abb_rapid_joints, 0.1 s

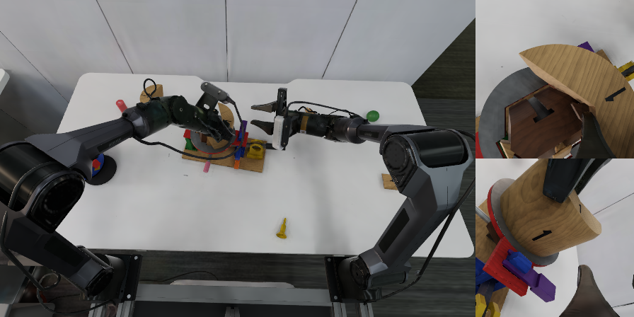R joints 9 115 -59 -74 -58 -22, 408 -60 197, 37 89 -27, 59 0 81, 37. L joints -30 104 -69 -27 28 29, 372 34 184, 36 -46 -81, -64 -76 14, 36. Camera -12 3 765, 44 -2 -90, 0 -100 2
T_ROB_R: MoveAbsJ [8.6,114.5,-58.6,-73.9,-57.8,-21.6], vmax, fine, tool0;
T_ROB_R: g_MoveTo 37.1;
T_ROB_L: MoveAbsJ [-30.2,104.3,-69.1,-27.2,27.8,28.8], vmax, fine, tool0;
T_ROB_L: g_MoveTo 36.1;

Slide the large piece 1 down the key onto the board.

T_ROB_L: MoveAbsJ [-30.6,104.3,-69.1,-26.0,27.7,27.6], vmax, fine, tool0;
T_ROB_L: g_MoveTo 48.2;
